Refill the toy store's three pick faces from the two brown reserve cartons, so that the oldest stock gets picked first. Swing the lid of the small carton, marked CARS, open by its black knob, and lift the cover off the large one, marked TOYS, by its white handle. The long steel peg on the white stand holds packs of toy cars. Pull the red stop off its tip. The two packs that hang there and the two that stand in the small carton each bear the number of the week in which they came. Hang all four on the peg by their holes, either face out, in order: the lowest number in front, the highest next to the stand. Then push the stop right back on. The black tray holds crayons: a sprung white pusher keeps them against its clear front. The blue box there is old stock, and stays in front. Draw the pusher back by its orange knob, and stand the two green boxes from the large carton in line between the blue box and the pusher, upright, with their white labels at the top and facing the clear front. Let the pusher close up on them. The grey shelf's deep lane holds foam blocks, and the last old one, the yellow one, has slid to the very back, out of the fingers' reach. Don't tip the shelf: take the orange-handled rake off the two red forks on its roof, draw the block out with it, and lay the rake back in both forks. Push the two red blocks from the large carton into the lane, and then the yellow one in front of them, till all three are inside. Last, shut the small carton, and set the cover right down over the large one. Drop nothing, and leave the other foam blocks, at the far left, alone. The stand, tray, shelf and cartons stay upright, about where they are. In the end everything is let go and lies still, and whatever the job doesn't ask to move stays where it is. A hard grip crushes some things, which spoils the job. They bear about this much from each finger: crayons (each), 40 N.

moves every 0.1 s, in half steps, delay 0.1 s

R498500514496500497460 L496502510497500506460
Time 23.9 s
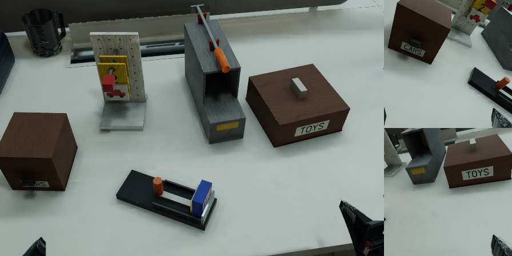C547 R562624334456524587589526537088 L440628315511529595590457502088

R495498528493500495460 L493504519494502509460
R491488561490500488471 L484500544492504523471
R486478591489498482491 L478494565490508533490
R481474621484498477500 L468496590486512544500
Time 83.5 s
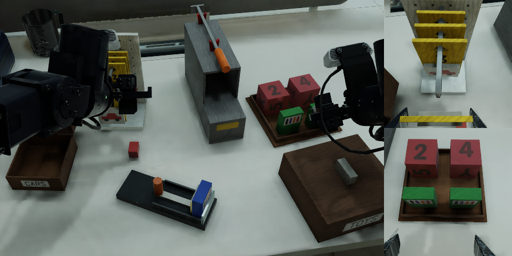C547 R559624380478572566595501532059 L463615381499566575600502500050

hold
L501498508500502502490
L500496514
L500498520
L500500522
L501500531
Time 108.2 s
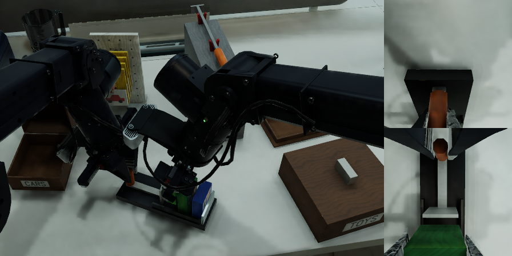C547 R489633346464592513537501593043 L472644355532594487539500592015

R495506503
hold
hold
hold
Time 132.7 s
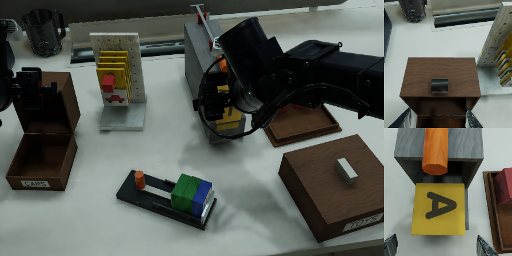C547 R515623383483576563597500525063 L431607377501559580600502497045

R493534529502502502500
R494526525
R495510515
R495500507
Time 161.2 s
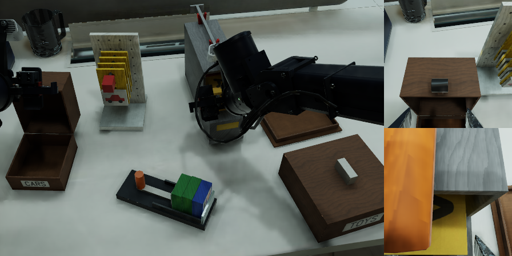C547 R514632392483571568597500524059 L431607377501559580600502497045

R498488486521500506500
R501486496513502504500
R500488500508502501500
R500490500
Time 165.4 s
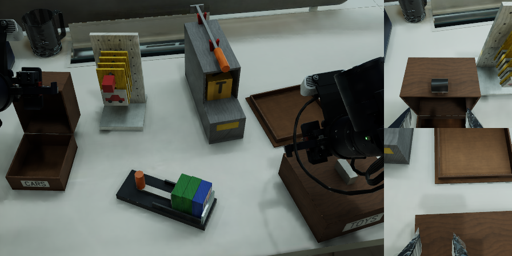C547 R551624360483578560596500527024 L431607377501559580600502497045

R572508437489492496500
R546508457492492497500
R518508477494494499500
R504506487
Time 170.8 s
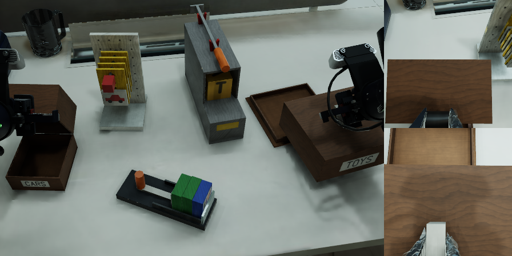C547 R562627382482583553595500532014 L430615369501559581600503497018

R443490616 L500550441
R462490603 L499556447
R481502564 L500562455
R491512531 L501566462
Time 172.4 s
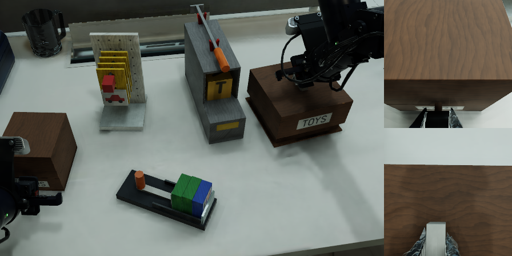C547 R551629406482583553595501531014 L430640352501559581600503497018

L502502500500502500540
R500506500502500500490 L502494486498500500535
R500510500 L501486472498500500515
R500518500 L499468445
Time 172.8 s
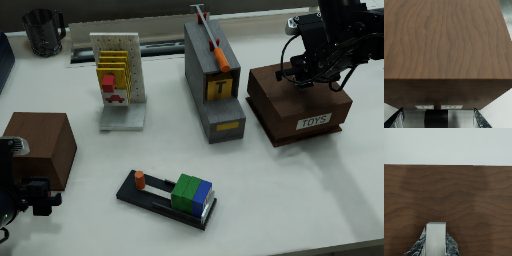C547 R551630406482583554595500531014 L430639351501559581600502497058

R500518500 L499456425
R500520500 L500466433
R500520500 L501482449494502501500
R500514500 L503502472492502501500
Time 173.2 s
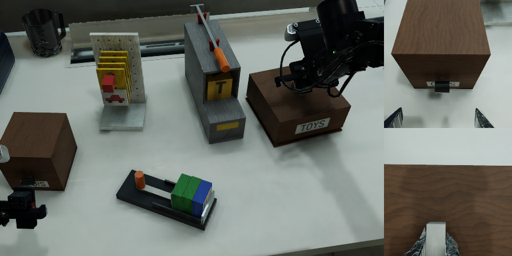C547 R551632406482582554595500531014 L429630340501557582600502497059

R500510500 L502506486
R500508498 L501508494
R500508498 L501504496
R500508500 L503504496
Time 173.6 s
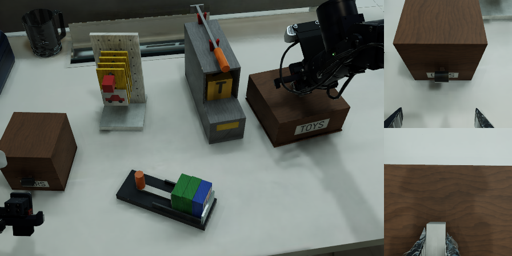C547 R551633406482582555595500531014 L430630338501559581600502497059

R500506498 L503504496
R500506498
hold
hold
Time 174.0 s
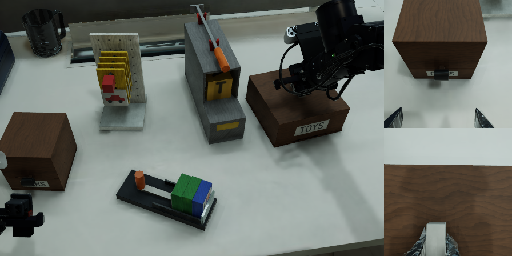C547 R551634406482582554595500531014 L430630338501559580600502497059

hold
R500500500500500498540
R500500500500500498540
R504486489500500500538
R508470477500500500517
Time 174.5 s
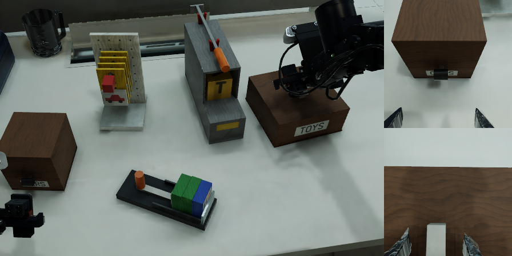C547 R550634406482582555595500531048 L430630338501560580600502497059

R516436454
R521410437
R518424442
R514450456
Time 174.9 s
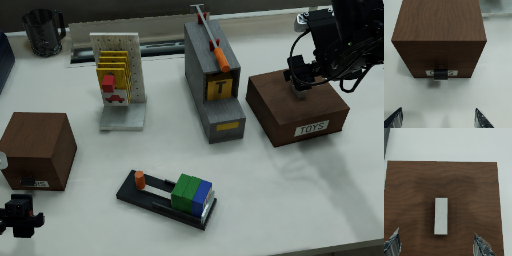C547 R552620398482580557595500531058 L430630338501560580600502497059

R509486473492498499500
R505498485494498499500
R503500492
R501500494
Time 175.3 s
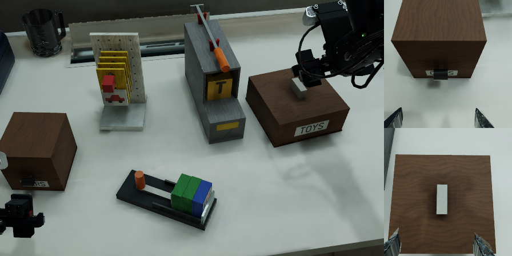C547 R554617395482582555595500531058 L430630338501560580600502497059

R501500494
R501498496
R501500496
hold
hold
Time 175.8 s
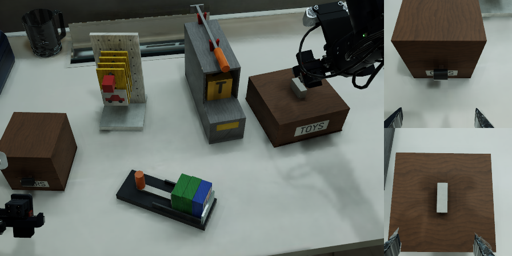C547 R554617394482582554595500531058 L430630338502560580600502497059

hold
hold
hold
hold
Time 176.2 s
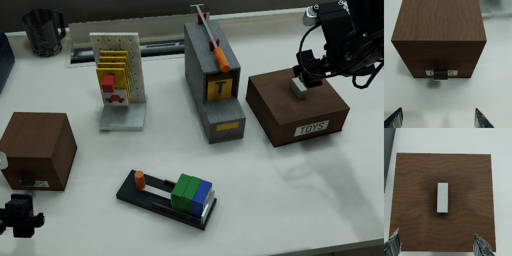C547 R554617394482582554595500531058 L430630338502560580600502497059

hold
hold
hold
hold
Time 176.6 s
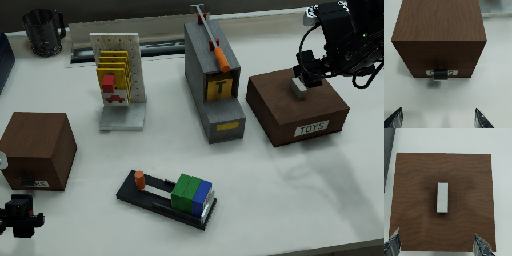C547 R554617394482582554595500531058 L430630338502560580600502497059

hold
hold
hold
hold
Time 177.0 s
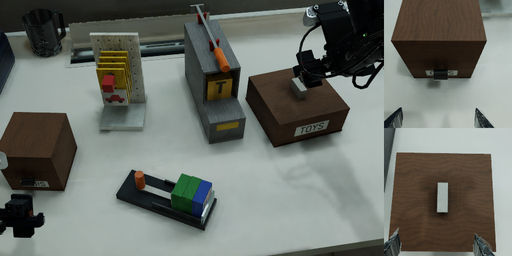C547 R554617394482582554595500531058 L430630338502560580600502497059

done
